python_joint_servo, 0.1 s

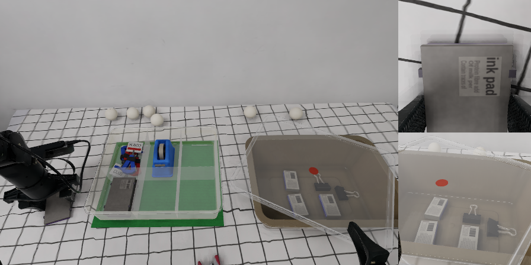R joints 5 0 3 4 20 -6, 177 -274 145, 94 10 -33, 12 -99 3, 100. L joints 14 104 -49 -5 32 0, 302 371 13, 10 4 -99, 31 -95 0, 56. Camera 13 18 546, 69 2 -73, 0 -100 -3
right.servo_j([0.082, -0.005, 0.058, 0.075, 0.340, -0.107])
right.gripper.move(0.100)
left.servo_j([0.246, 1.820, -0.854, -0.086, 0.562, -0.002])
left.gripper.move(0.056)

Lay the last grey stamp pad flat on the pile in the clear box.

left.servo_j([0.244, 1.784, -0.872, -0.079, 0.615, -0.007])
left.gripper.move(0.049)
